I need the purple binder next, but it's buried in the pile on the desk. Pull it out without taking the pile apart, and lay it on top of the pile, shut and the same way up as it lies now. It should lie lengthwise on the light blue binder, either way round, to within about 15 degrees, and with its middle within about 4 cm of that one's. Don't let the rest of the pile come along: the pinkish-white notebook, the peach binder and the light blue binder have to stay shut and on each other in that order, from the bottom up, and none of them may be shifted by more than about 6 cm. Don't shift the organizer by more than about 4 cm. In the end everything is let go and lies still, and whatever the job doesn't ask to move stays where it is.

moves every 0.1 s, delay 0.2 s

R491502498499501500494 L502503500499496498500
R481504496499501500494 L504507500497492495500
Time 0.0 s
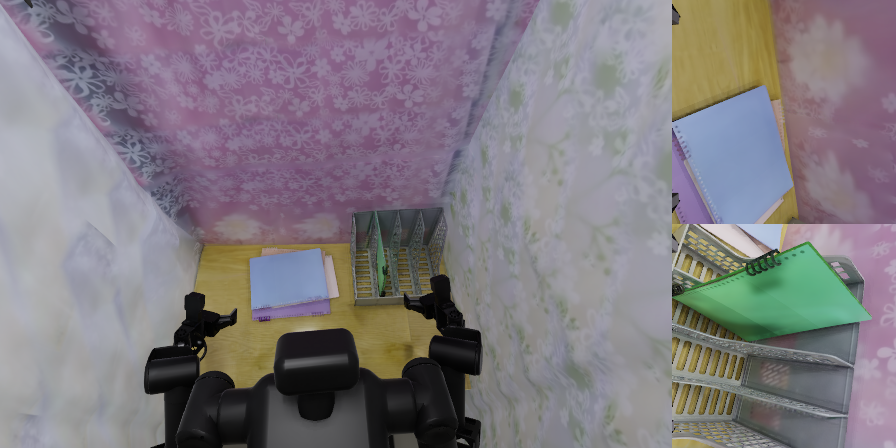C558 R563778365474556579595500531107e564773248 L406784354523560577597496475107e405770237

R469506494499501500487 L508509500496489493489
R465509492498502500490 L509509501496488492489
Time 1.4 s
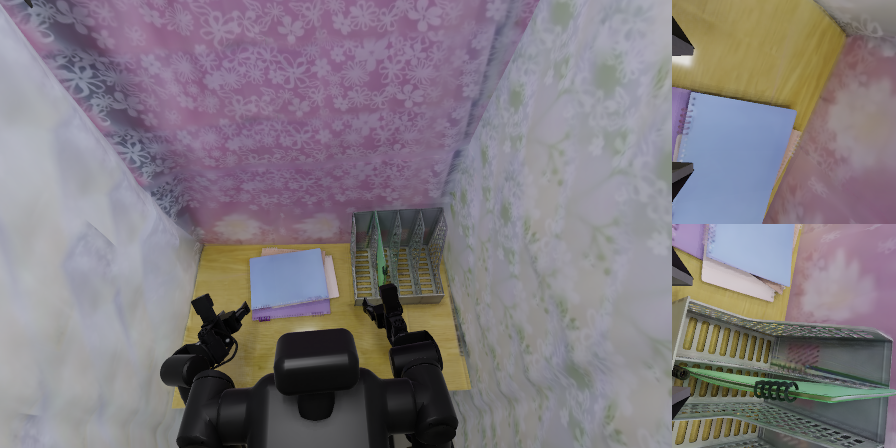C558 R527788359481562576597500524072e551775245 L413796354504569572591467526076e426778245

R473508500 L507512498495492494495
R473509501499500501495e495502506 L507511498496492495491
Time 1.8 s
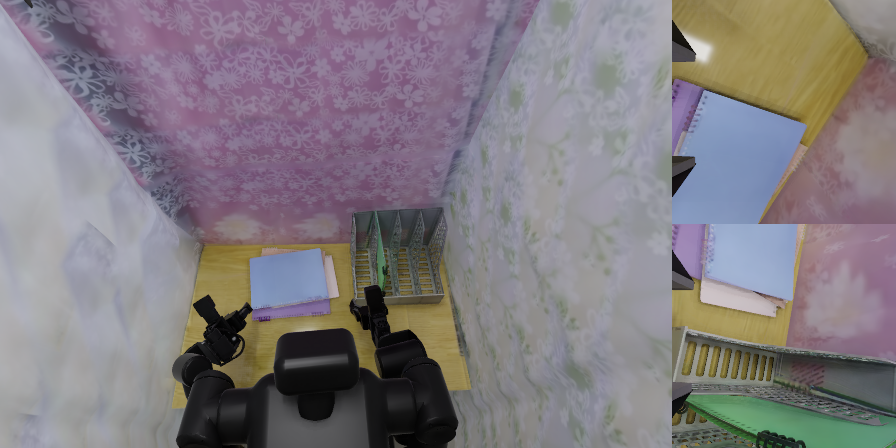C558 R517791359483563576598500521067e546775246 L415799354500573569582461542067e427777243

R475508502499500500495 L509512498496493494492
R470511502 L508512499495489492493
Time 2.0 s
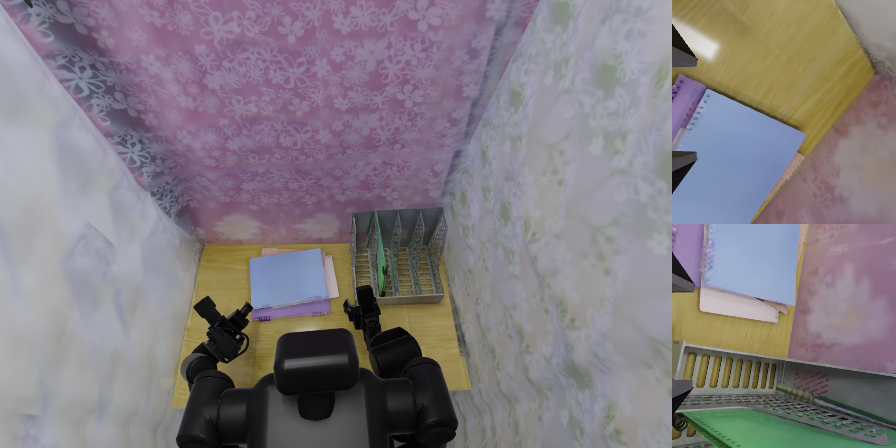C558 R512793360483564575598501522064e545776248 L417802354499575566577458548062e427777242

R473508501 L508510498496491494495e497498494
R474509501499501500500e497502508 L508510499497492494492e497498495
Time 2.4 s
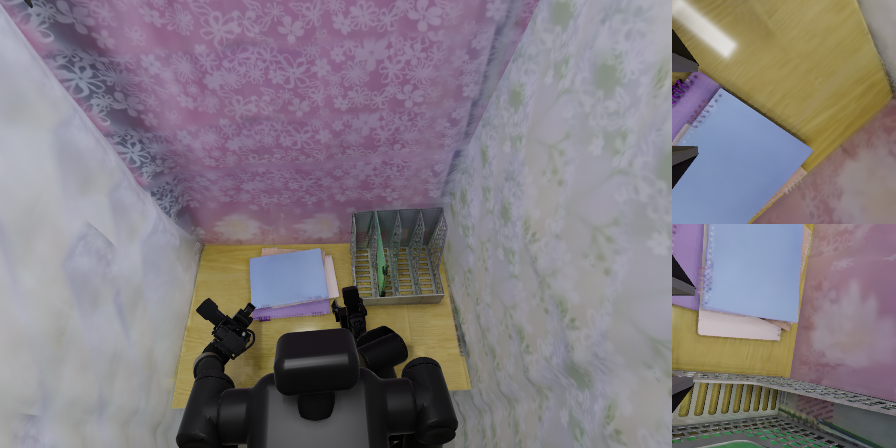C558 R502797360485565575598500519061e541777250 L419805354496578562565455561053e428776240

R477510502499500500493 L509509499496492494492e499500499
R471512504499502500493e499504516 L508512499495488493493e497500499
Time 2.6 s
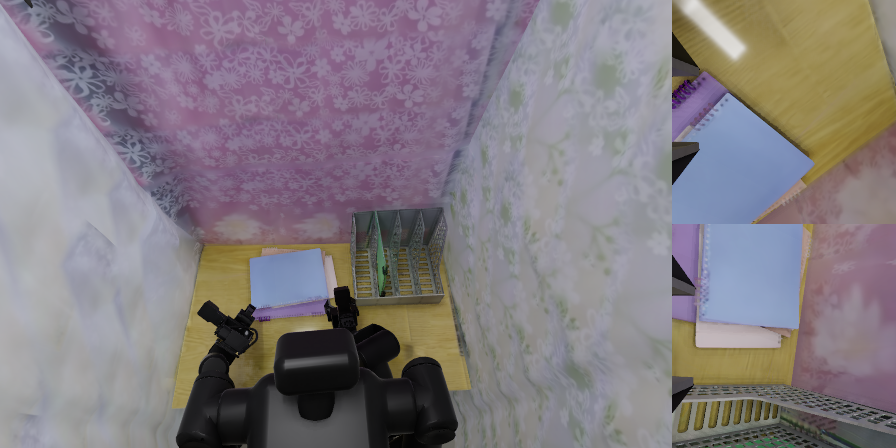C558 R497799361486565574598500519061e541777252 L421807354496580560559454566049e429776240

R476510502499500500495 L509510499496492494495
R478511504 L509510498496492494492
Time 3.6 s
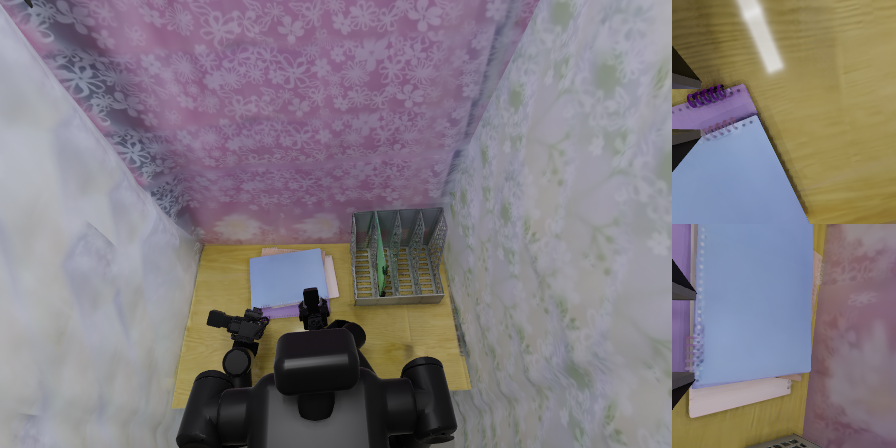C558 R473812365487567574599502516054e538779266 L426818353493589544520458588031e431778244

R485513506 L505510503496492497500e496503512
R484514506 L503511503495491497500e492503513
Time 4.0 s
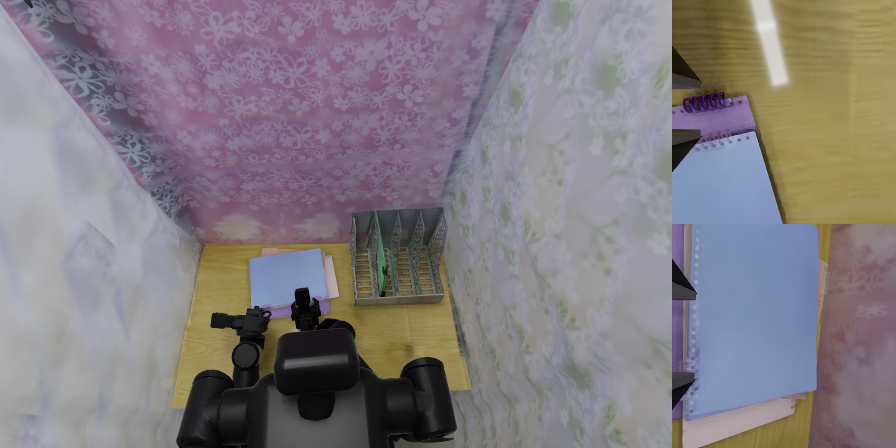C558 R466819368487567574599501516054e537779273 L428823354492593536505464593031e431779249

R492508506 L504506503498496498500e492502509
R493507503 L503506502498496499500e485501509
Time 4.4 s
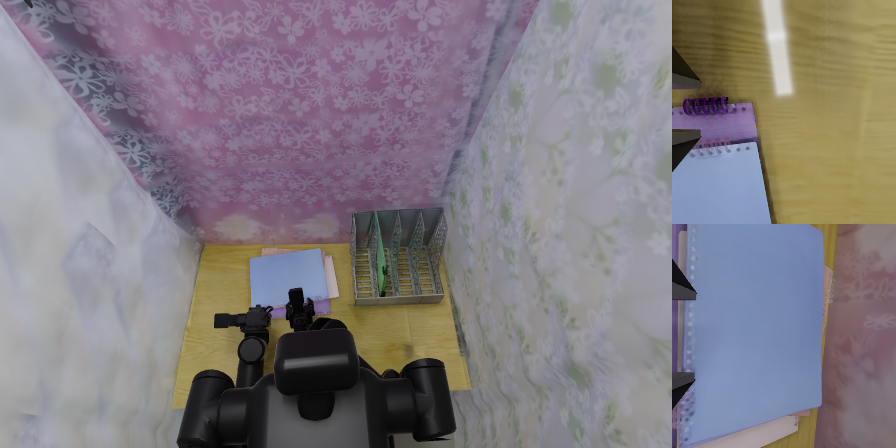C558 R463822369488567574599501516054e537779278 L429825355493594533498467594031e430780252

R495504502e508498521 L501503501498498499500e486500507
R498503504 L501503501499498499500e481500508
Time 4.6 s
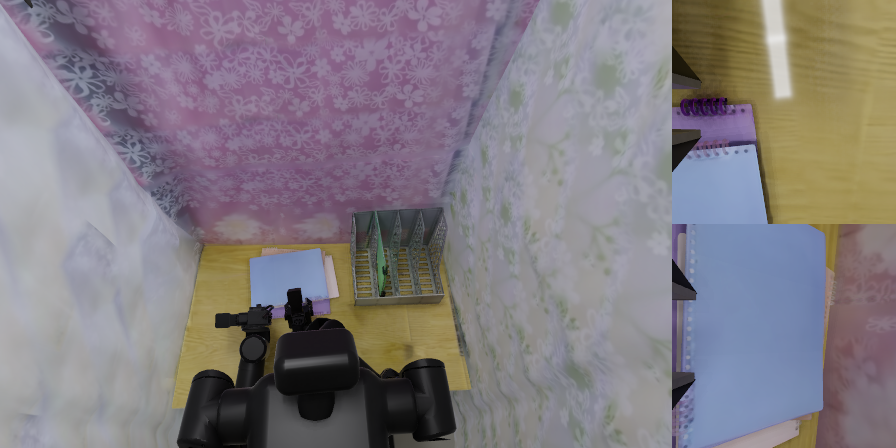C558 R460824369487567573599502516054e537779281 L429826355492595531496469595031e428780254

R496504502 L500503501499499500500
R496504502 L502503501499498500500
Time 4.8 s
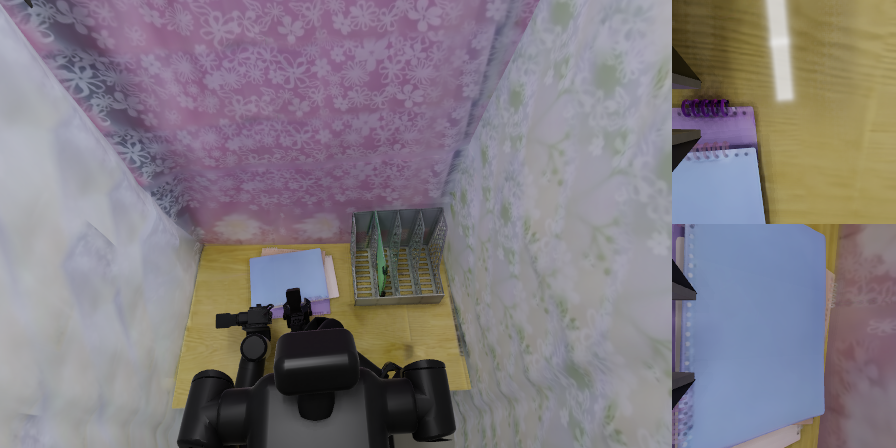C558 R460824370487567574599501516054e538778283 L429827355492595530494470595031e425780255

R496502501e505497517 L501502501e486499507
R498500501e507497516 L502500500e484499506
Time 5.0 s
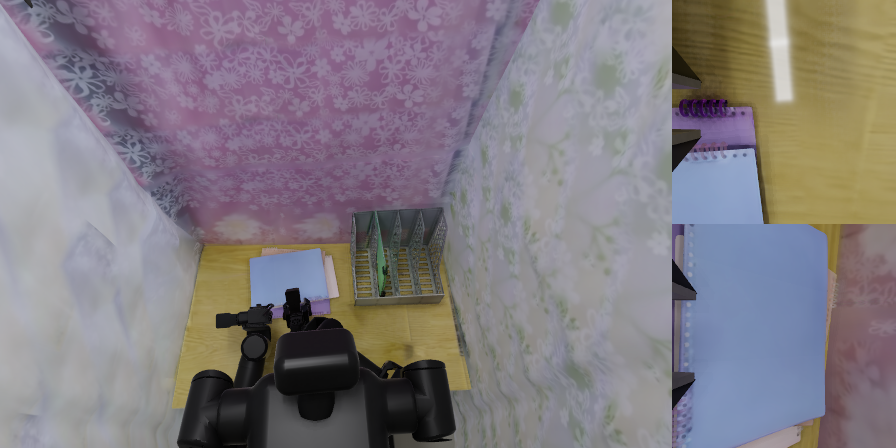C558 R460825370488567573599500516054e538778284 L429827355492595530493470595031e424780255

R501499503
hold
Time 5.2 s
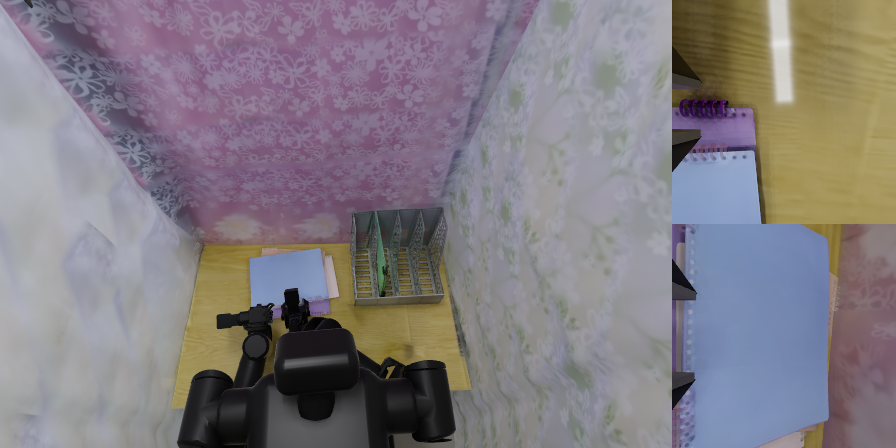C558 R459825370487567573599501516054e539778287 L429827356492595529492470595031e422780257

hold
hold
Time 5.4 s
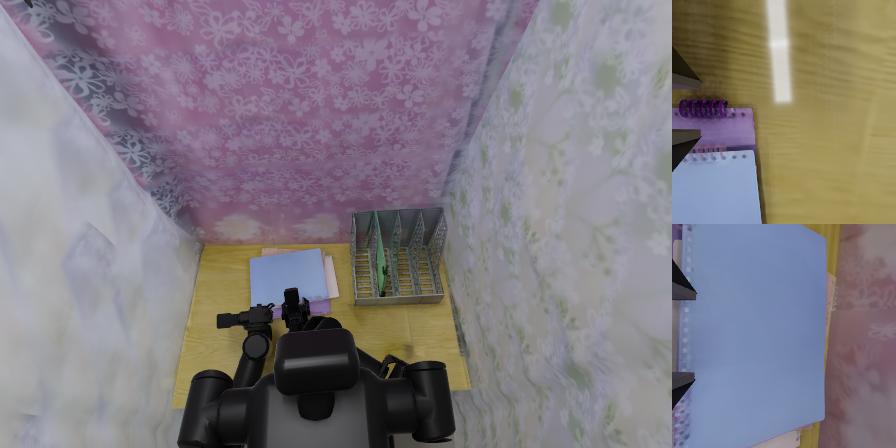C558 R459825370487567573599501517054e539778288 L430827356492595529492470595031e421780257

hold
R501502500 L500502501498500499500
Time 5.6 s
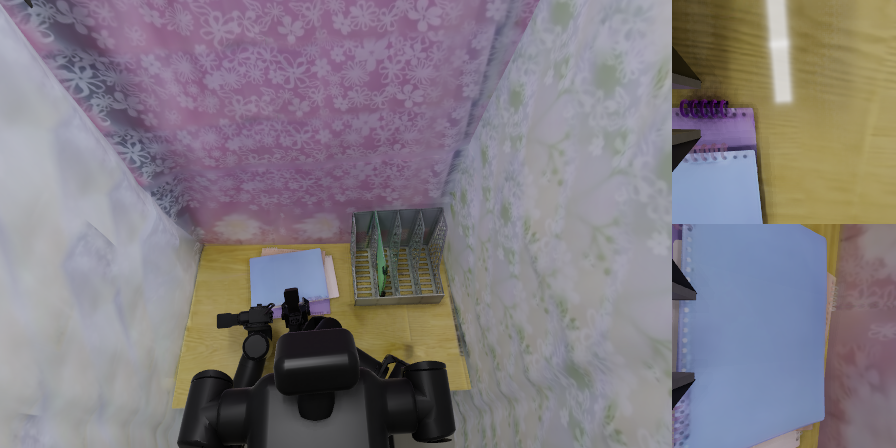C558 R459825370487567574599501517054e539778288 L430827356492595529492470595031e421780257

R501504500 L500505501
R500505500499500499500 L500506502498500500500e485499511
R500503500e505497513 L500504501e481498511
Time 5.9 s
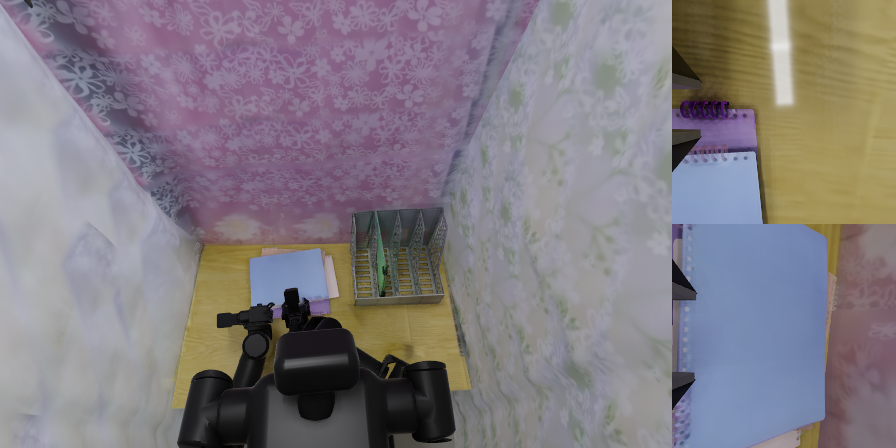C558 R459826370487567574599501516054e539778288 L430828356493596528492472596031e420780258

R499502500e507496515 L500503502498501501500
R501502503 L501505501497501500500
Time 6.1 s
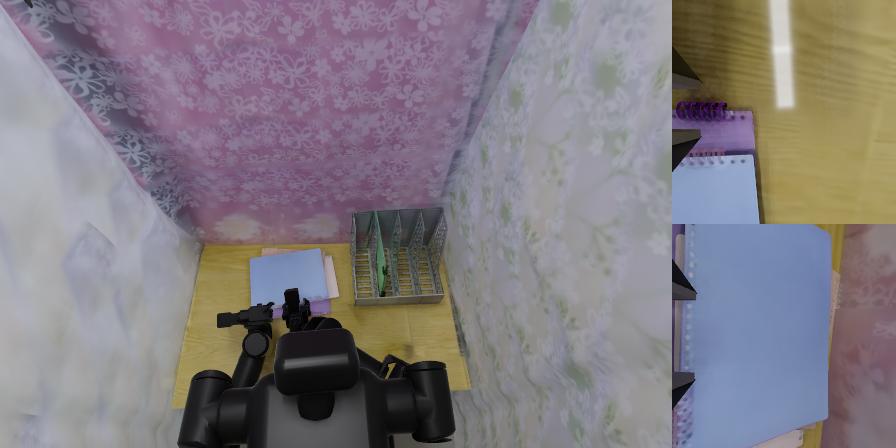C558 R459827370488568572599501516054e540777290 L429829356493596526491473596031e417779260

R500504501 L500506502497500500500
R500503500 L500504501e487497510
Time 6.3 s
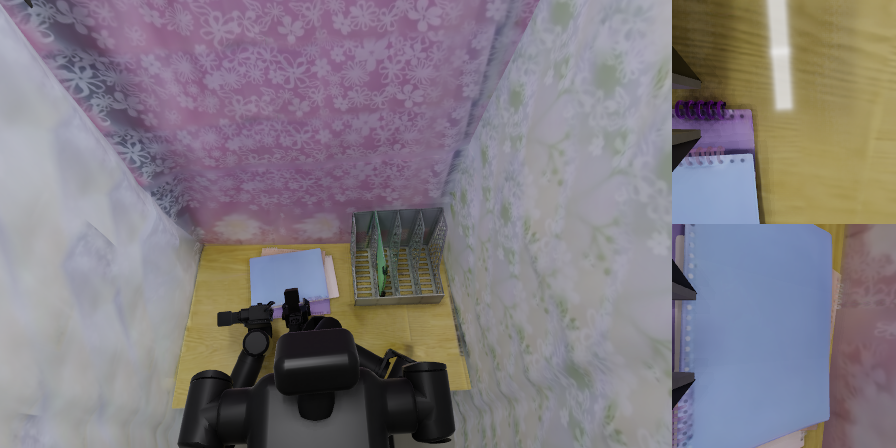C558 R459827370488567573599500516054e541777291 L430830356493597524492475596031e416779261

R499503500e504497510 L501504501e485497509
R499504500e505496512 L500505502499501500500
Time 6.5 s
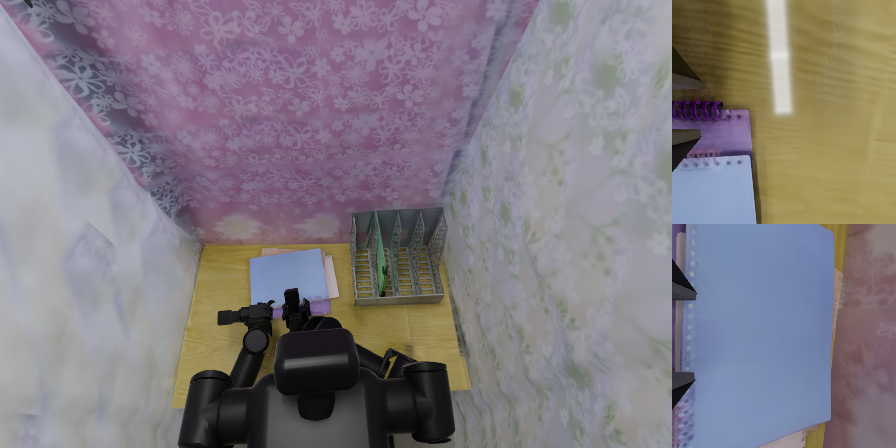C558 R459828371488567573599500516054e541776292 L430831356493597523491477597031e414779263

R501504502 L501506501
R500503500 L500504501
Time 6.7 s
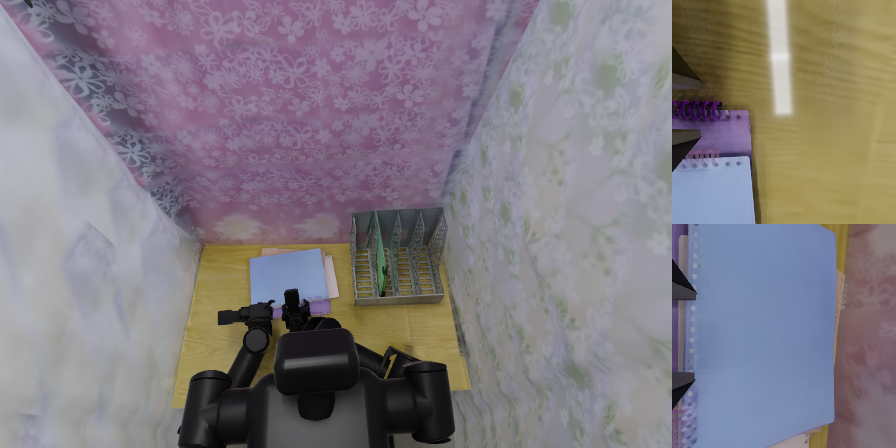C558 R459829370488567573599500516054e542776294 L430832357493597522491477597031e412778264

R499504500 L500504501e491498506
R499505500 L500505502e490497507
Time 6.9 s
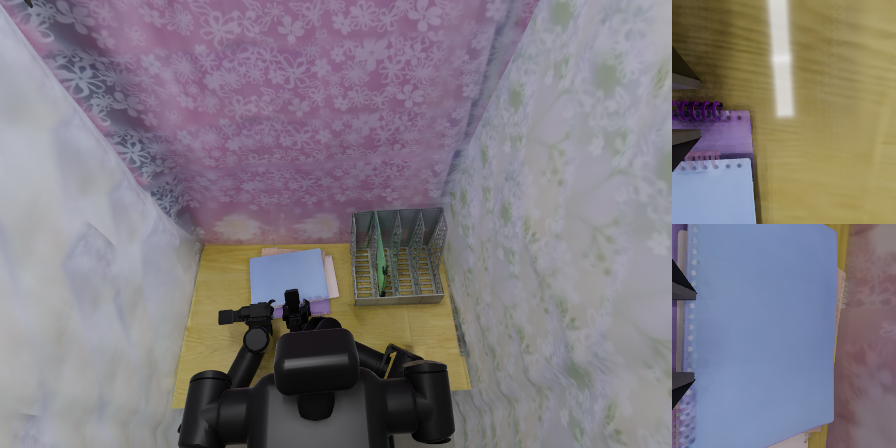C558 R459829371488567573599500516054e542776295 L430832357493597522491478597031e412778265

R499505499e502497508 L499506502
R498502499e503496510 L500504501
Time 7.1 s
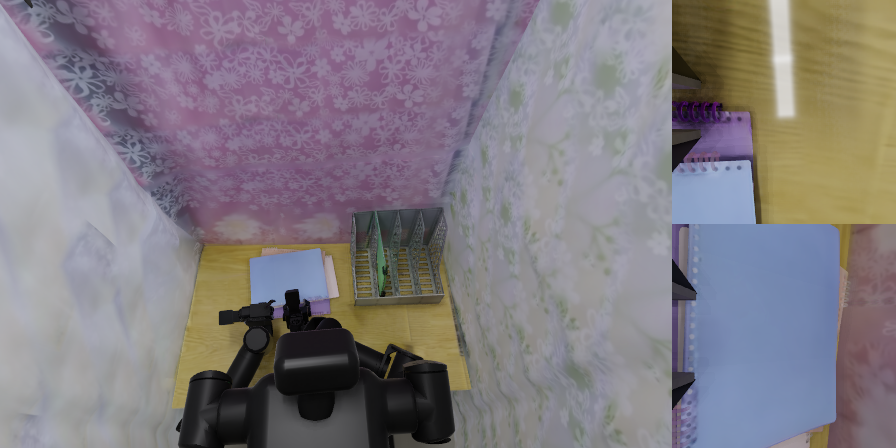C558 R460831371488567573599500516054e542776295 L430833357494597522491478597031e410778266

R500503502 L500504500
R500504501 L500505501
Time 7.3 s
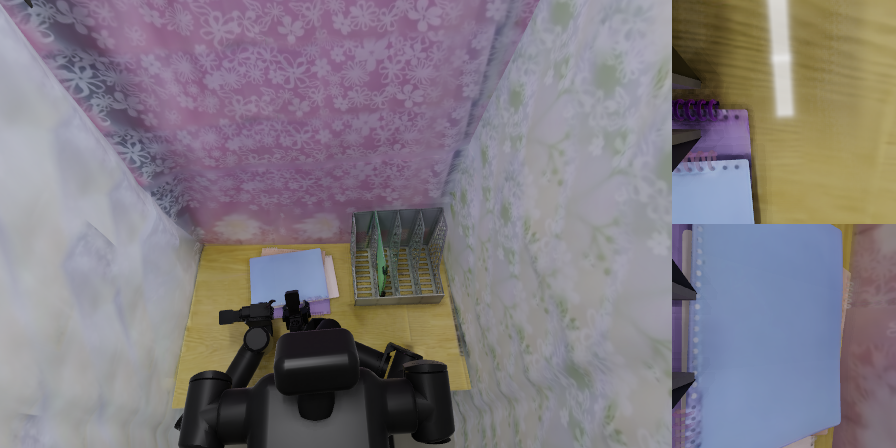C558 R459831370488568573599500516054e542775296 L430834357494597522492478597031e410778266

R499506499 L500507501e493498506
R498503499 L501505501e492497507
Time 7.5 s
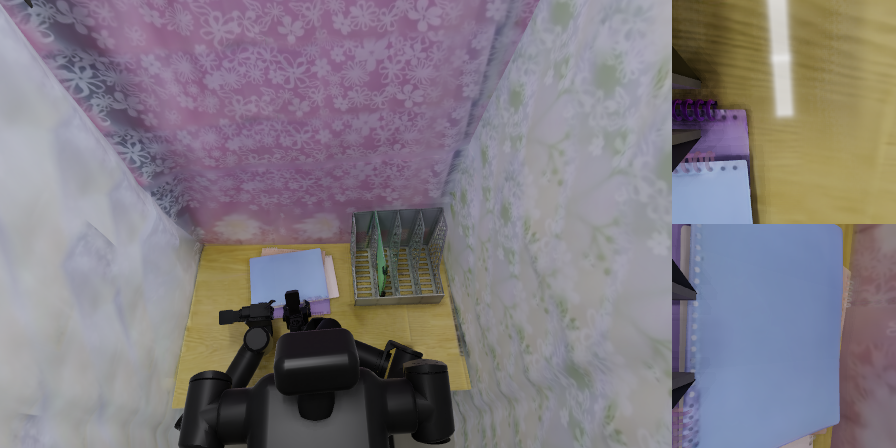C558 R460832371488567573599500516054e543775297 L429835357493597522491478597031e409778267

R498503499e501498506 L499504501
R498504499e501497507 L500505501
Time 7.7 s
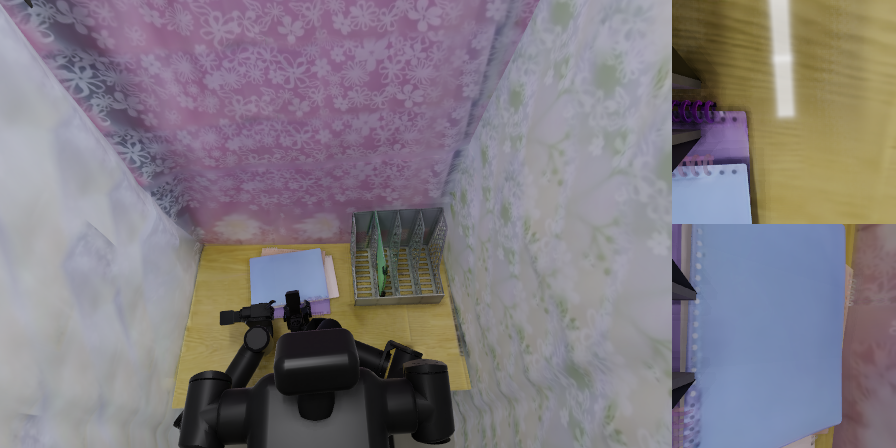C558 R460833371488567573599499516054e543775297 L430836358494597522491478597031e409777267

R500505501 L500507501
R500500500 L500500500
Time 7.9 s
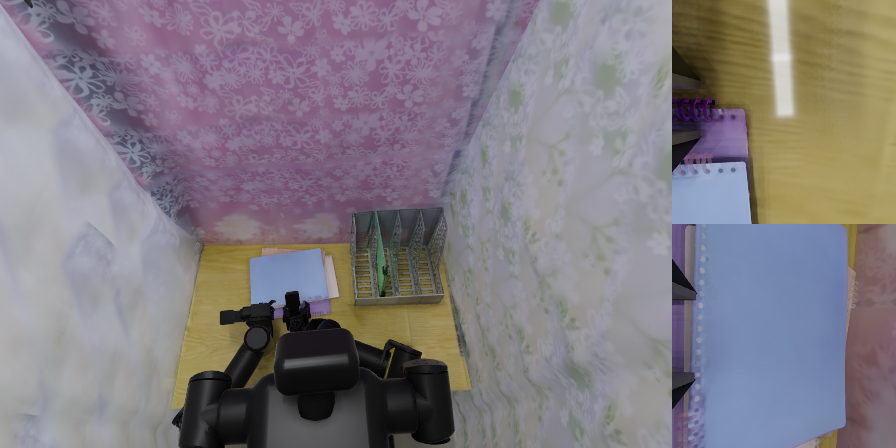C558 R459834370488567573599500516054e542774298 L430836358494597523491477597031e408777268

R500500500 L500500500500500500500
hold
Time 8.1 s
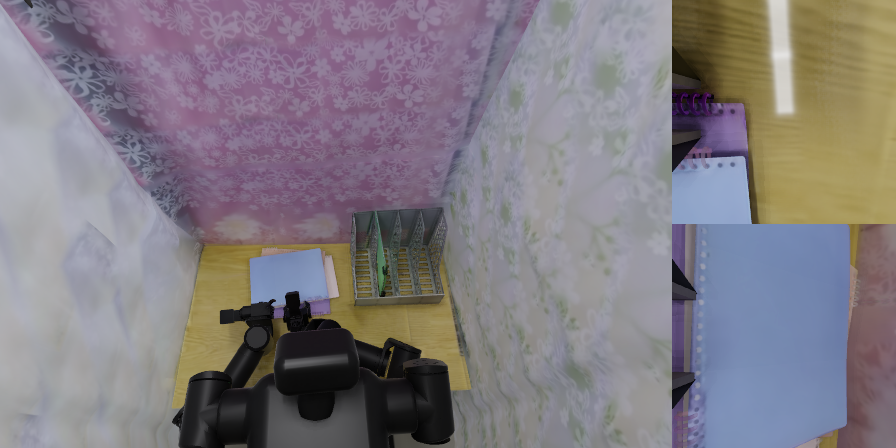C558 R459834371488567573599500516054e543774299 L430836359494597523491477597031e408777268

hold
R500502500 L500501499500500500469
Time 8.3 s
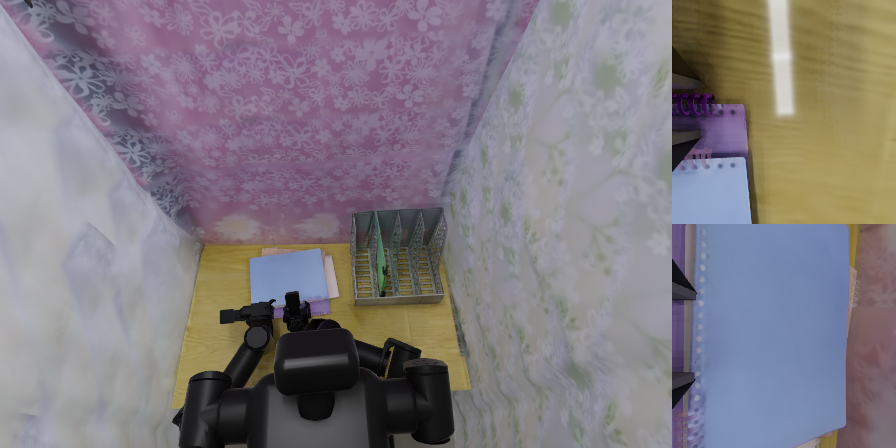C558 R459834371488567573599500516054e543774299 L430836359494597523491477597031e408777268

R500505500 L500501498500500500469
R500505500 L500501498500500500481
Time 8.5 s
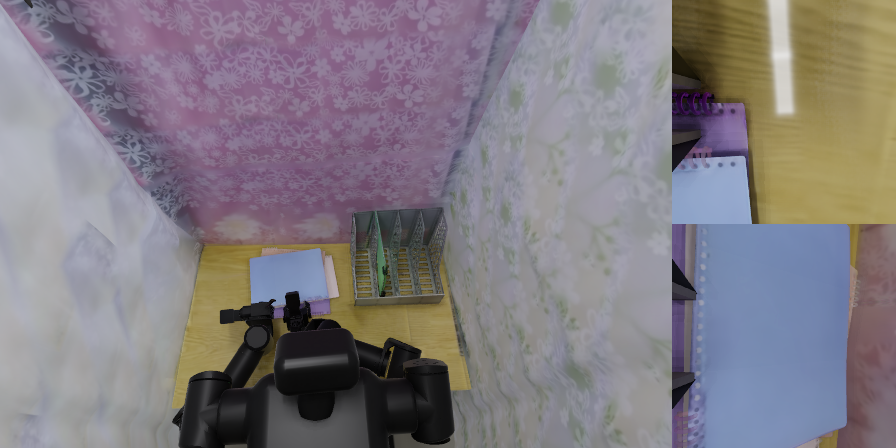C558 R459835371488567573599500516054e543774299 L430836359494597523491477597019e408777268

R499505499 L500500499500500500491
R499507498 L500500499500500500491
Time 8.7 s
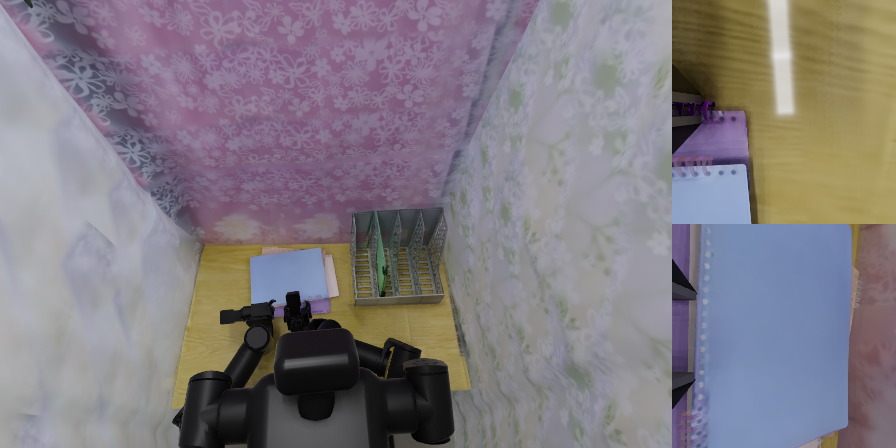C558 R459835371488567573599500516054e542774299 L430836359494597523492477597009e408777268

R500507497 L500500499500500500491e494498503
R501506496e501498504 Le494498503
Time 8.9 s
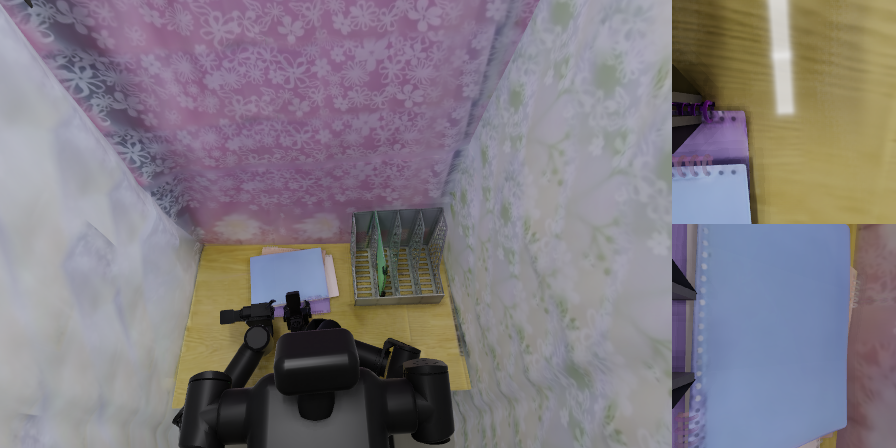C558 R459835372488566574599500516054e542774299 L430836359494597523491476597009e408777268

R501506496e501498505
R501506496
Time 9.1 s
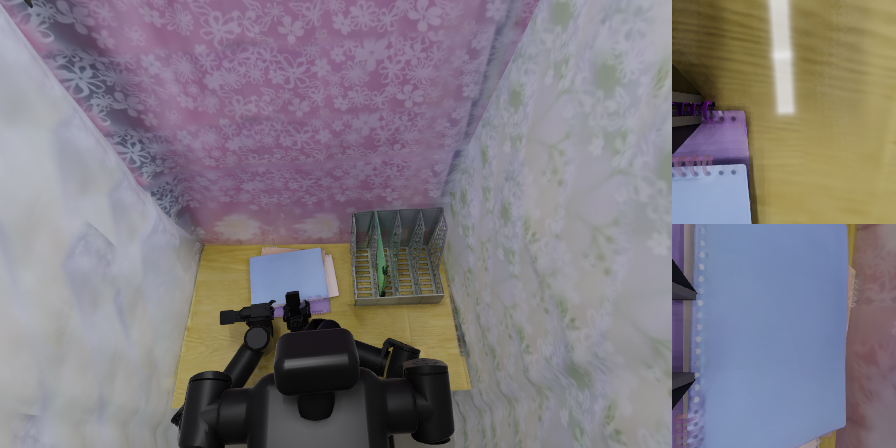C558 R459835372488566574599501516054e542774299 L430836359494597523491476597009e407777268

R501506496
R501506496
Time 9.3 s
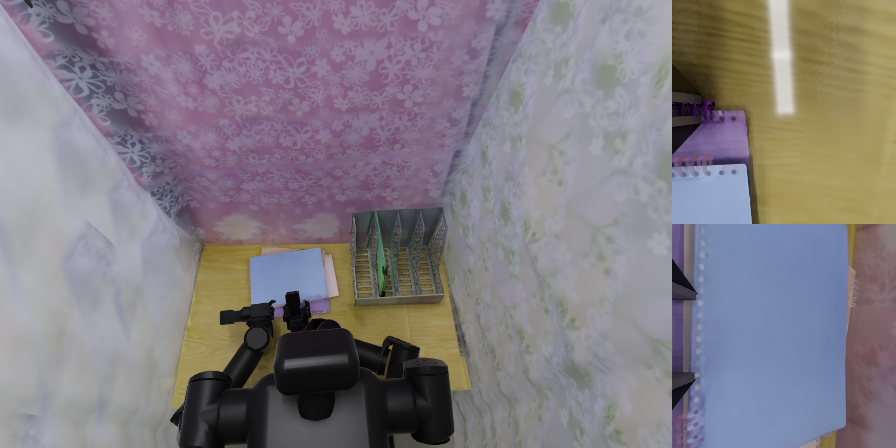C558 R459835372488566574599500516054e542774300 L430836359494597523492476597009e407777269

R502506496
R502506496
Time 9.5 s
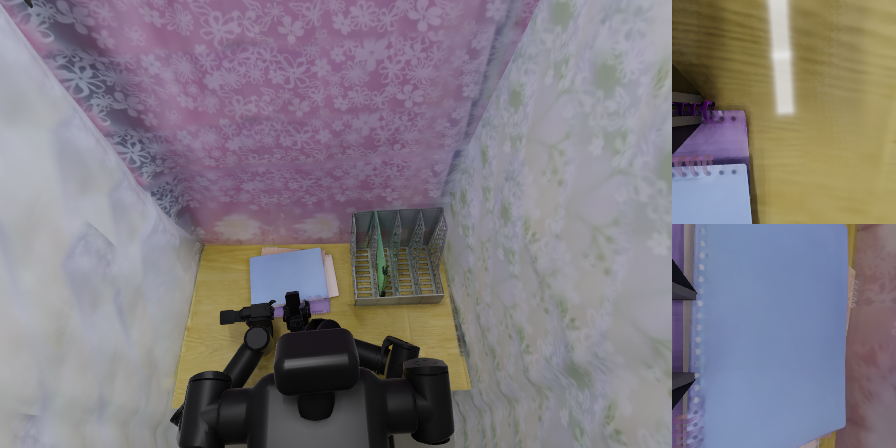C558 R459835372488566574599500516054e542774300 L430836359494597523492476597009e407777268

R501505497 L500500494
R501503498 L500500488
R502503498 L500501476
R503504499 L501501467
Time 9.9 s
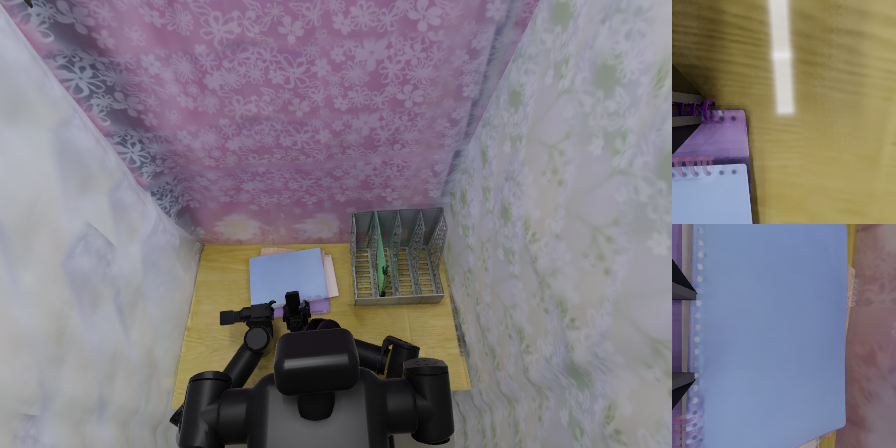C558 R458835372487566574599501516054e542773300 L430836357494597523491476597009e406776267

R503504500 L502502462
R504504500 L502502460
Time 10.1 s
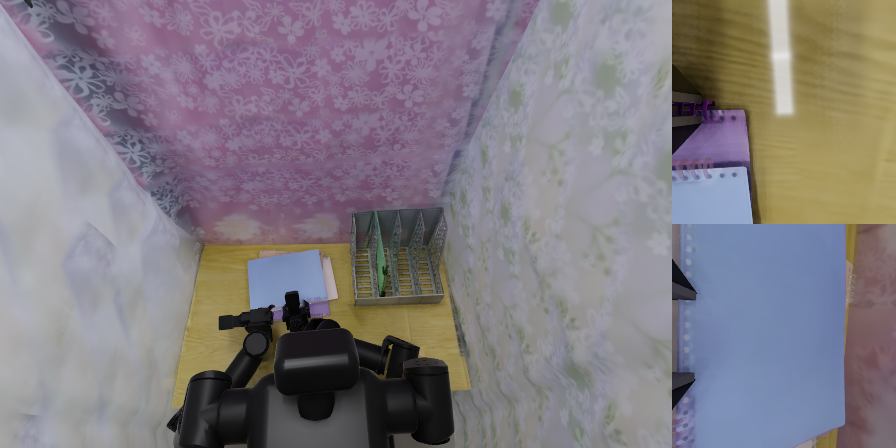C558 R458835372487567573599501517054e542773300 L429836353493597524491476597010e405776264

R504504500499500499495e502497507 L502502461
R504504500499501499495e502496508 L503503461
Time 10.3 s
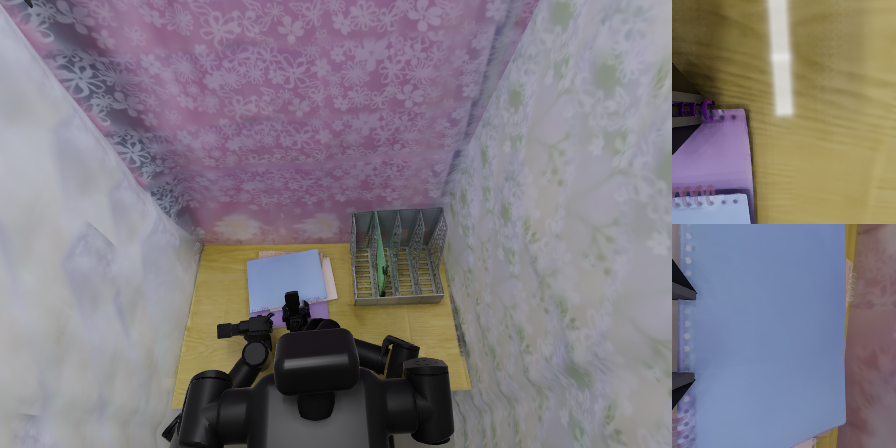C558 R458835372487567573599501517054e542773301 L429836346493597524491475596010e403775258

R505504501 L503504458
R505504500 L503503458
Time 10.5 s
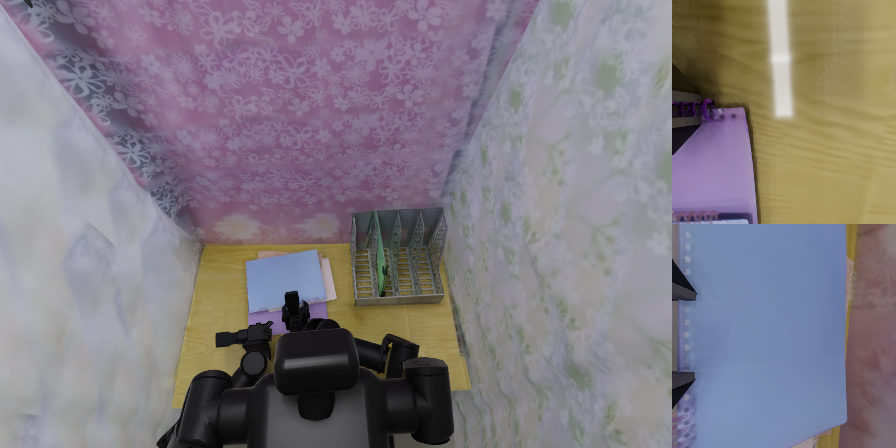C558 R458835371487567573599502517053e542773302 L429835339493597525491475596011e402774252

R505504500 L503503458
R504504499 L503503457
